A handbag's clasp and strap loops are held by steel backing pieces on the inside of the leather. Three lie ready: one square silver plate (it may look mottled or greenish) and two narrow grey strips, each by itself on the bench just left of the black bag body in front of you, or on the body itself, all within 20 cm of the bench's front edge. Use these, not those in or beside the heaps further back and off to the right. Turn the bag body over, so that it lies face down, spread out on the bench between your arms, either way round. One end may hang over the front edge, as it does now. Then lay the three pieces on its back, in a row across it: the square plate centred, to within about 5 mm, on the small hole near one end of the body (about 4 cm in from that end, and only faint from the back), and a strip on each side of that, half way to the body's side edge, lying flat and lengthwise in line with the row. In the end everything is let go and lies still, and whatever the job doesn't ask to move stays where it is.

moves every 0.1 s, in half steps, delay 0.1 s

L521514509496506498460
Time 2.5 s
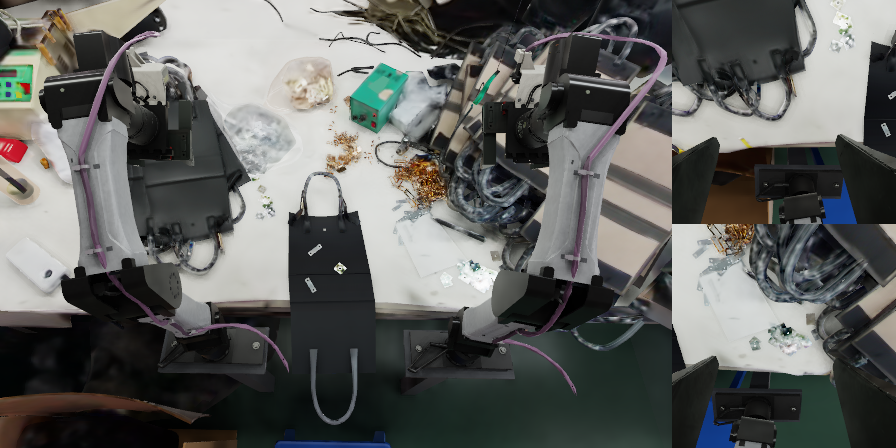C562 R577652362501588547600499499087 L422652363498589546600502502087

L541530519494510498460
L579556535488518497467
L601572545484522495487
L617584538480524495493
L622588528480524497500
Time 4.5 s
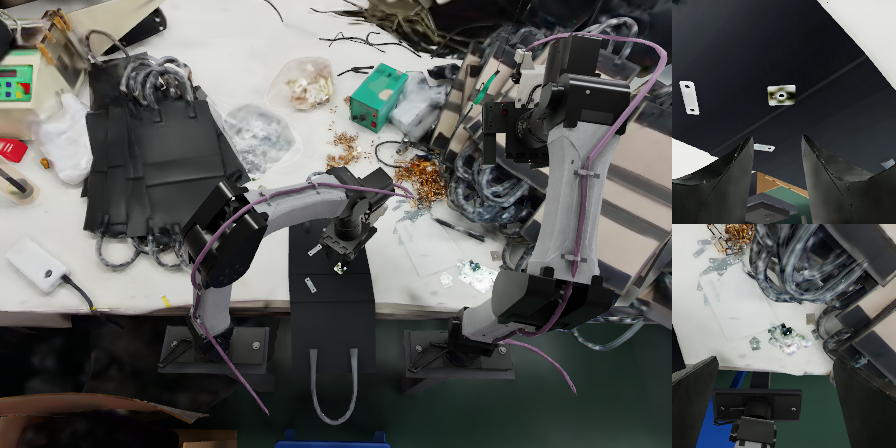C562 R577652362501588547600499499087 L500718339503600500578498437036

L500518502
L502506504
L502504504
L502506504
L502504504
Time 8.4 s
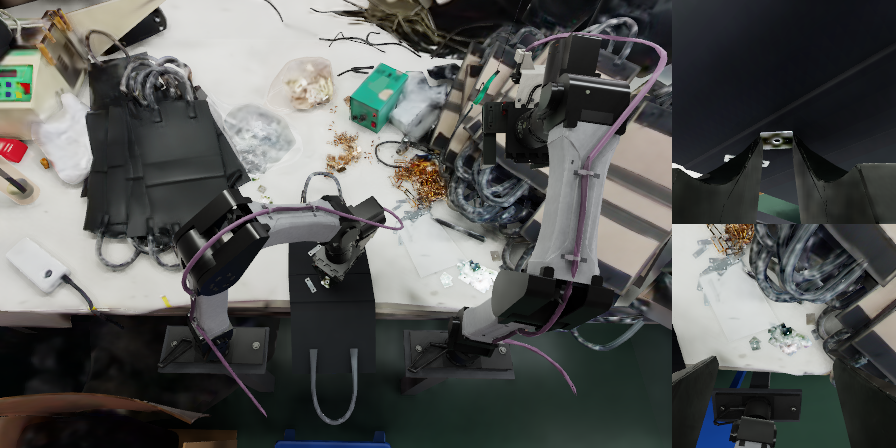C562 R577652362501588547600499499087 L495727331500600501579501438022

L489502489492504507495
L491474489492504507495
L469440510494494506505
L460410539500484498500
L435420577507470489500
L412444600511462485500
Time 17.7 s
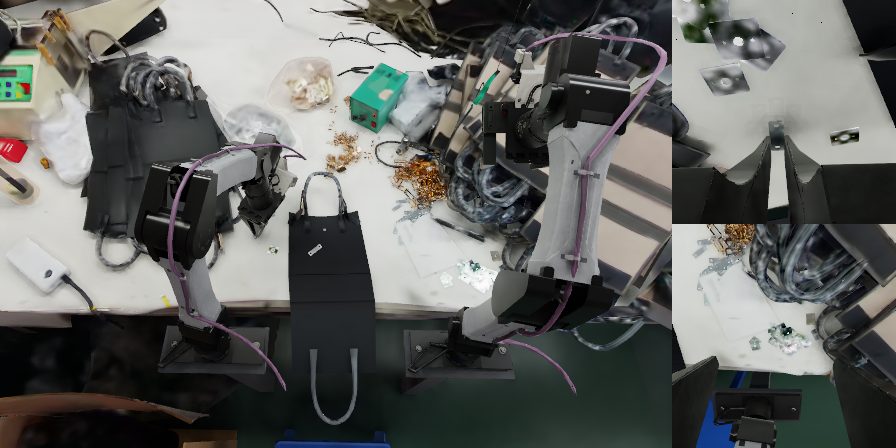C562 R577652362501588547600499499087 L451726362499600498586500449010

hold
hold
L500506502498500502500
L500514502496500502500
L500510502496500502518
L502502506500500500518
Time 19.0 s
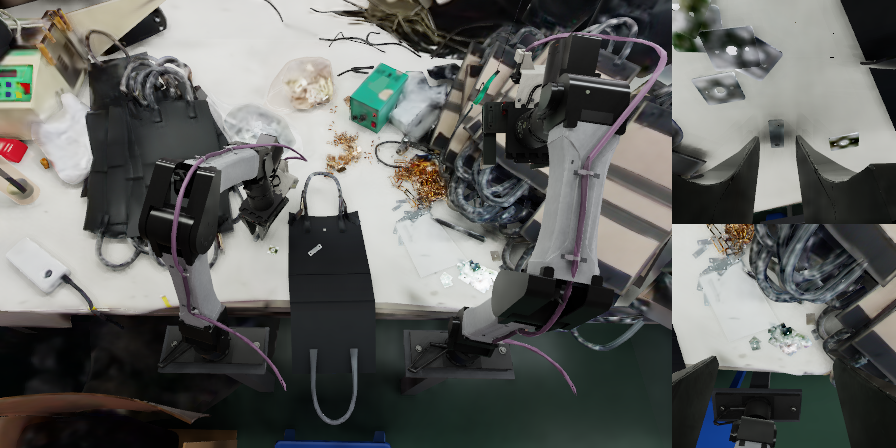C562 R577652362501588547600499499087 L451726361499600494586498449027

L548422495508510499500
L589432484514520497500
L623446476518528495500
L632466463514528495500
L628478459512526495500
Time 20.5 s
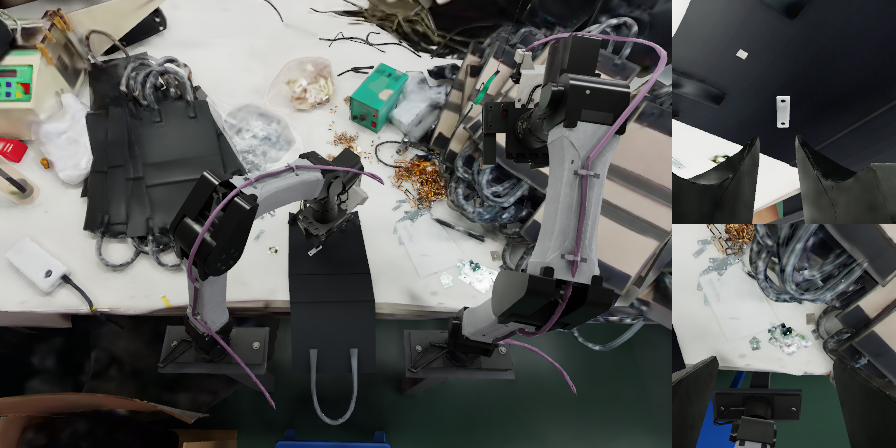C562 R577652362501588547600499499087 L487720353502600502567500426027

L495504492
L496502496
L498502498
hold
hold
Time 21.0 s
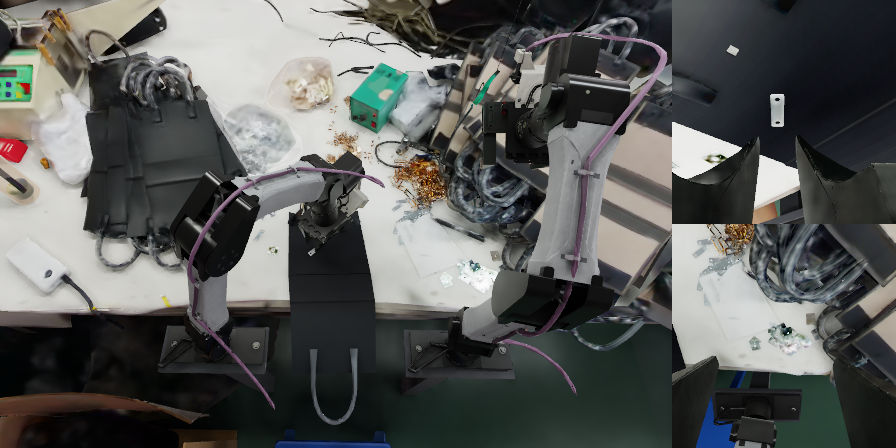C562 R577652362501588547600499499087 L487721351501600501567500426027

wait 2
L496518498498502502500
L496536498496504504500
L494544496494504504500
L494540496494504504500
L498528500496504504500
L500522502
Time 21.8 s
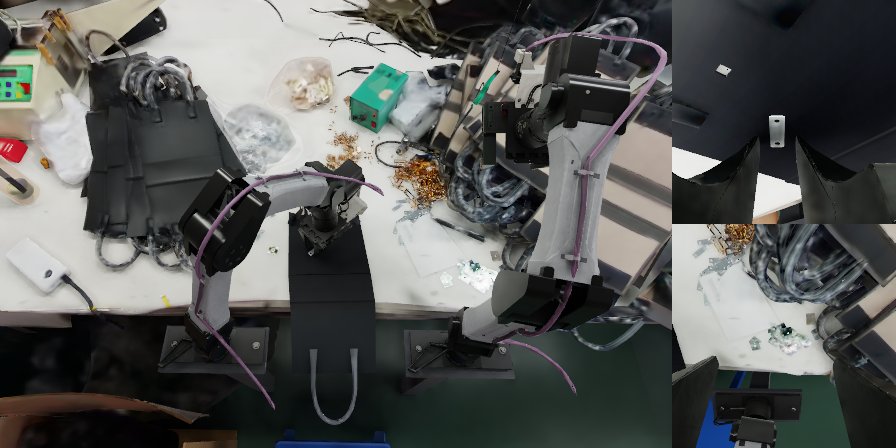C562 R577652362501588547600499499087 L486727350499600499567500426027

L500522502
L500526502496504502500
L498526502496502502482
L500524502496502502482
L496524504498502504488
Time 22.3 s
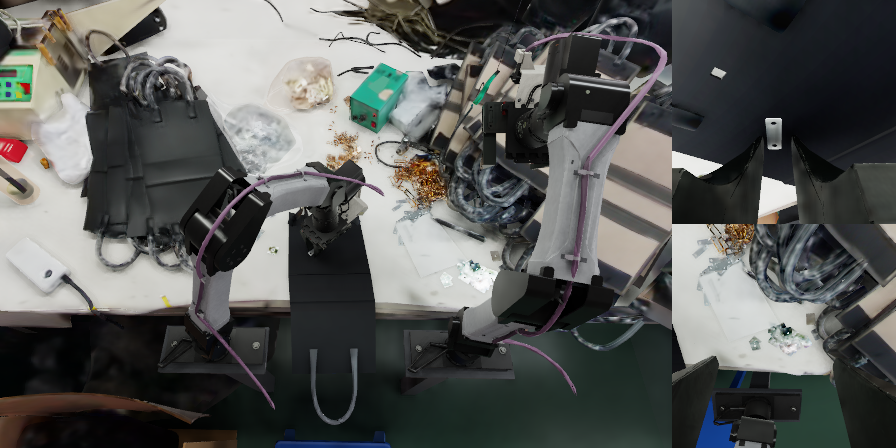C562 R577652362501588547600499499087 L487727350499600498567499426015

L495524508
L493496509
L493466509
R485508521498488496460 L467426520500494504500
R473518542495476492460 L449388540504484500500
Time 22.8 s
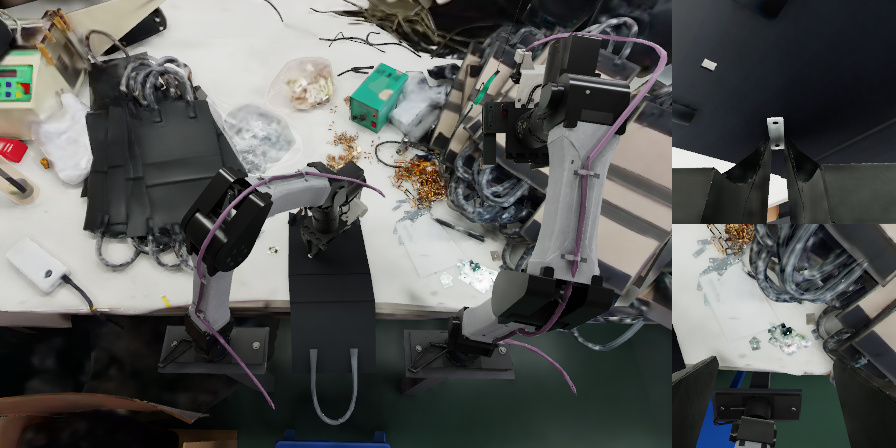C562 R576652362501588547600499499078 L485726348496600495567499426010

R447534578491456483472 L412390566511470491500
R433542603490442477493 L381400582519458487500
R417550610492434472500 L354420564517454491500
R413552604492432470500 L342434541512454495500
R404554591496432470500 L336442507508454497500
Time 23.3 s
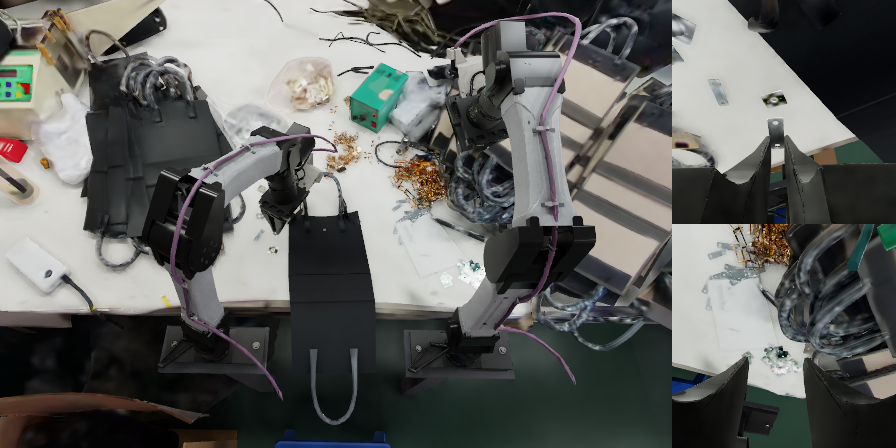C562 R561662378494593537594492533041 L462711358498600496585499448010

R397556585498434472500 L335446487506454498500
R391560571498434472500 L348450470506456498500
R386562566498436472500 L363454463508460499500
R383568552500438472500 L393462459506468500500
R381570544502438474500 L415468462506476500500
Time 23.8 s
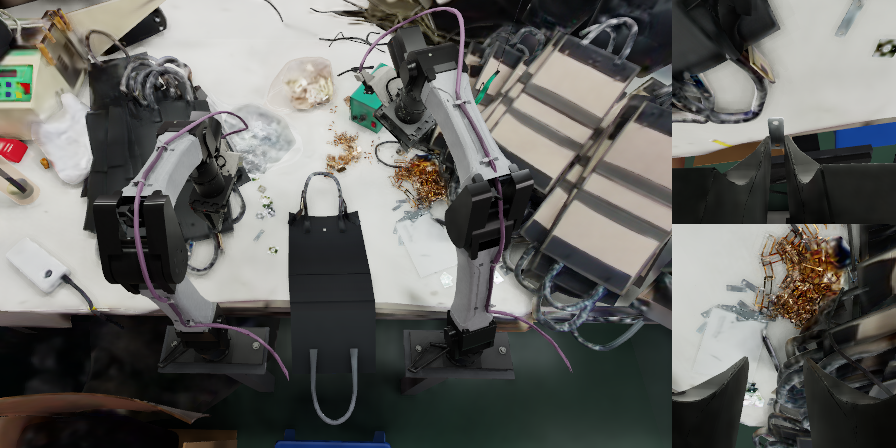C562 R536678393494596528567483572041 L430703354500600497598499482010

R380572532502440476500 L450476475504488500500
R378572528502440476500 L475482486
R379576514500442476500 L491486493
R380580506502442476500 L493486492
R394572499503448480500 L493486492
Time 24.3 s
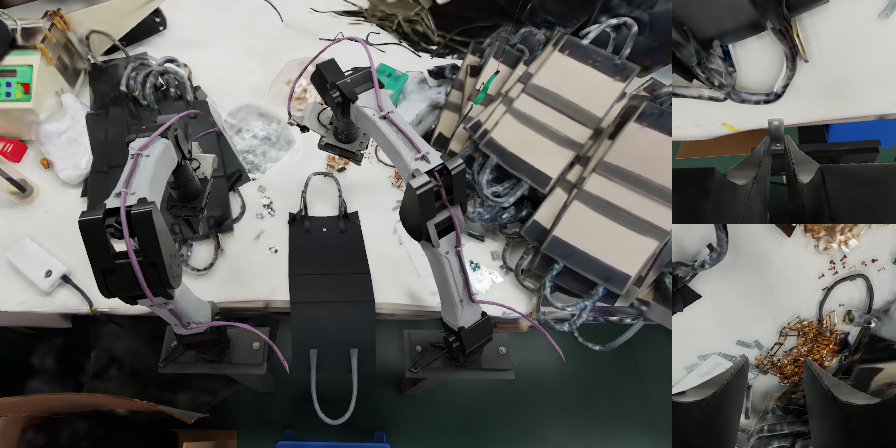C562 R509695396497597523529478593041 L423701351500600497600500491009

R406562498503454482500 L493486492
R428544503505464486500 L496488494
R446534506505472490500 L498492498
R472518506505482492500
R489504509504490496500
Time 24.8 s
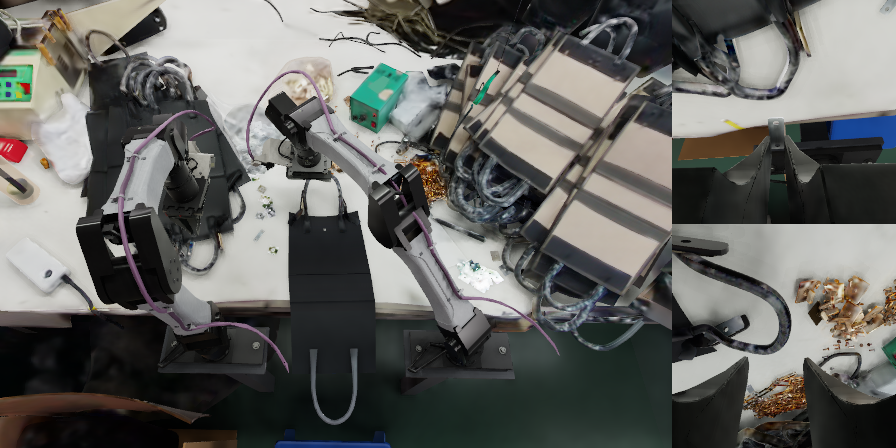C562 R492708393500598522502478598041 L422700350500600499600500490009

R497498510506496498500
R497498510
R499502508
R498502506
R498502506
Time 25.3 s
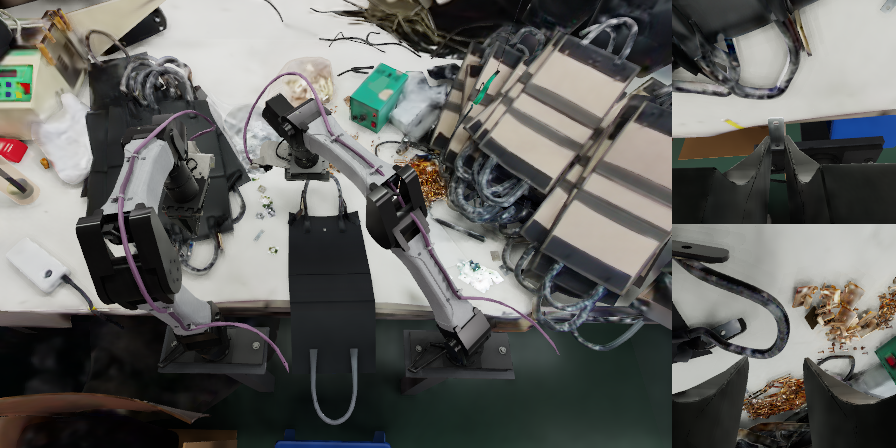C562 R491708394500597523499477597041 L422700350500600498600500490009

R496502504
R496502504
hold
hold
hold
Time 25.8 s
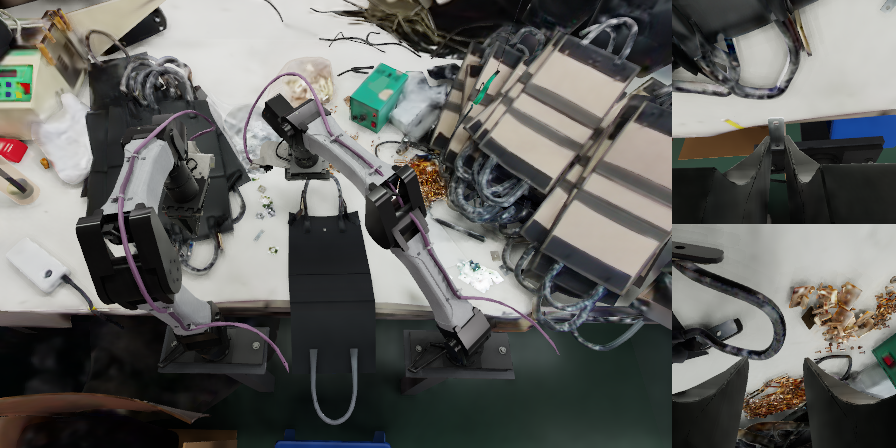C562 R491708395501597524498476597041 L422700350500600498600500490009

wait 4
R500528506
R499558514
R509576509494500496500
R518580503489500493500
R516556497491500493460
R518534495492500495460
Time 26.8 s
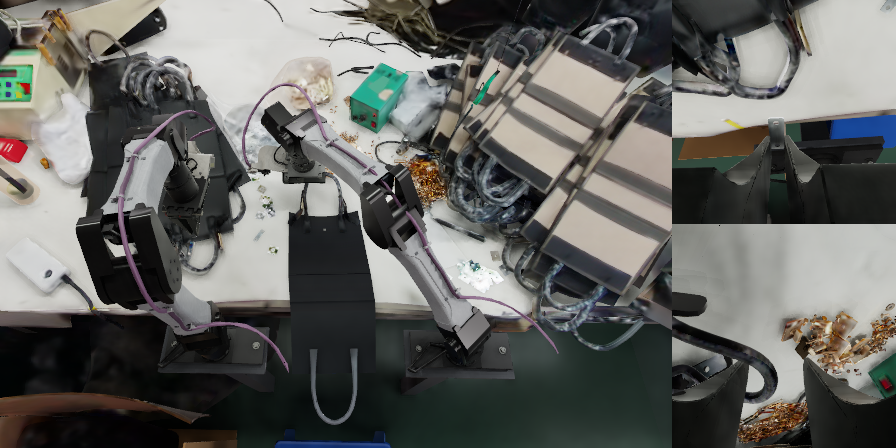C562 R488716398499596527498473596041 L422700350500600498600500490009

R516514495494502496482
R514510495496504498483
R519486479490504499483
R521462460486504499483
R527420426480504501490
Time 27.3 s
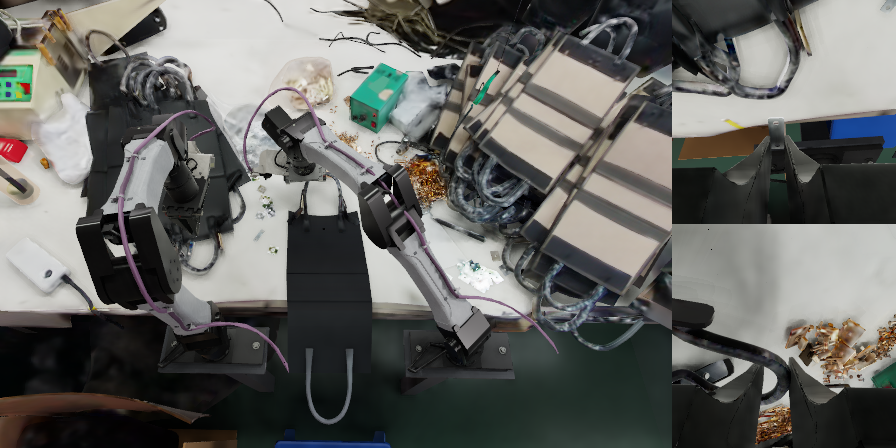C562 R489719397502597524496476597018 L422700350500600498600500490009

R524378402476506506490
R520352380479506511490
R511346367483504517490
R514366347485504517490
R523392330481504513490
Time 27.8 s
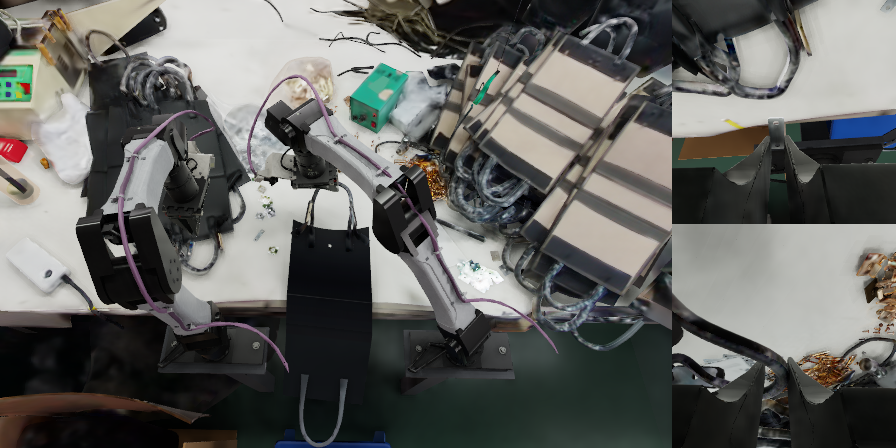C562 R497700377506599508497492600016 L422700350500600498600500490009

R532418323483510509490
R538432321486514507490
R540442317490524507490
R540446317495534508490
R536458319497568508490
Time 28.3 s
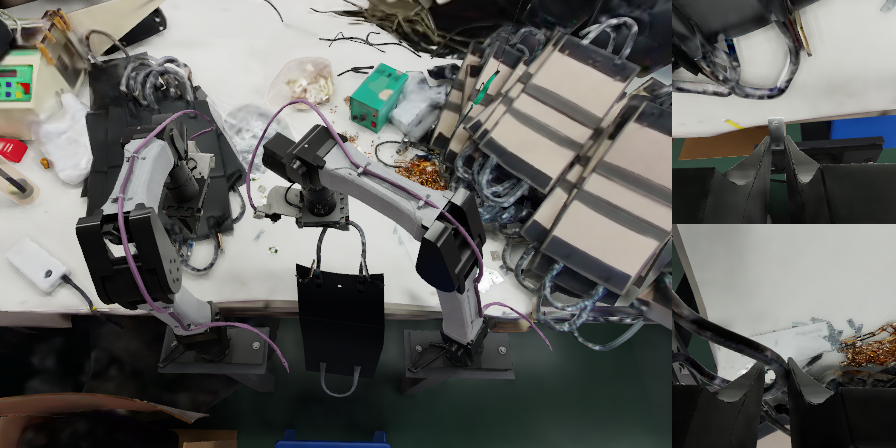C562 R503687343505600502500498600016 L422699350500600499600500490009

R532470325497600508490
R529480340495624508490
R526484350495636508490
R521486368495642508490
R518486381497644508490
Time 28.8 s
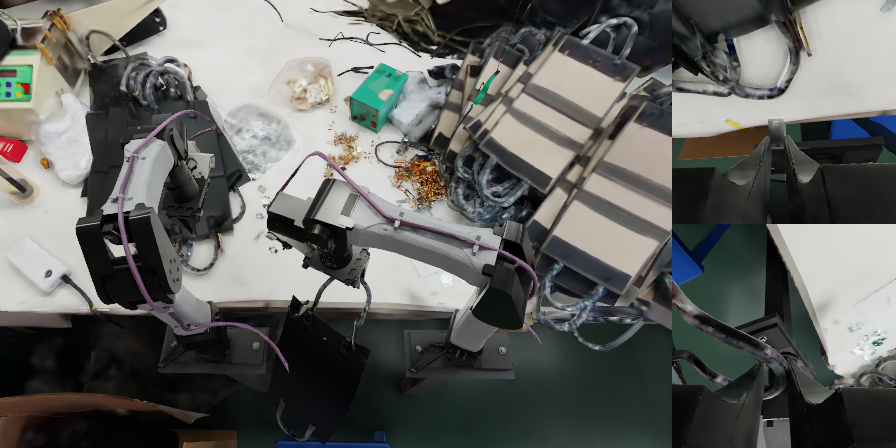C562 R508683313504600502553496585016 L422699350500600499600500490009

R519488393496644506490
R517488399496644506490
R519490427497644508490
R521490454497644508490
R522490495500646506490
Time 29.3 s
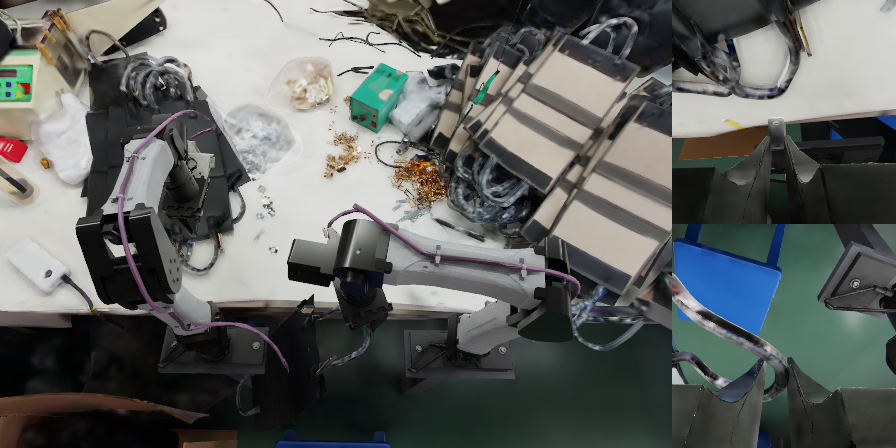C562 R513682293503600499598497521016 L422699350500600499600500490009

R523492516502646504490
R522496563504646502490
R525498597506644498490
R521502637506630496490
R523506665508618493490
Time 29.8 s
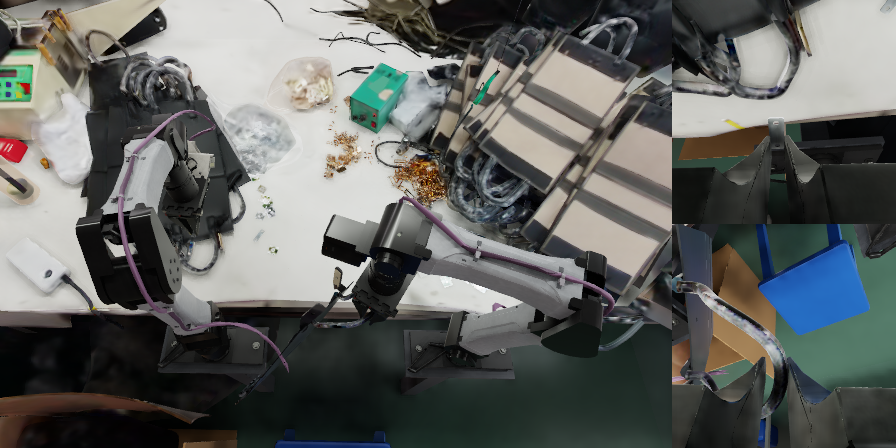C562 R515681301498600496579499438015 L422699350500600499600500490009

R520506679507598491490
R514502681508580495489
R504502680510562499493
R500506682512550501493
R496516683514540499493
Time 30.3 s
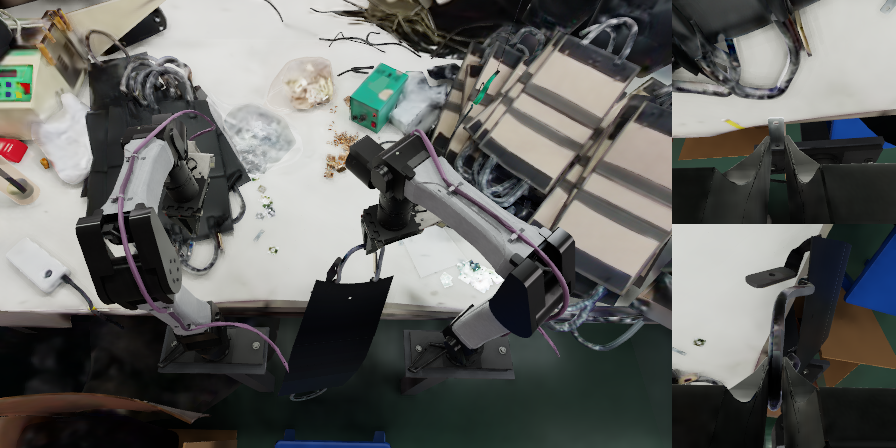C562 R516685335501600492528492404008 L422699350500600499600500490009

R494526681514534499493
R492542677514528499493
R492552673514526497493
R496562655512520497493
R499566636512518497493
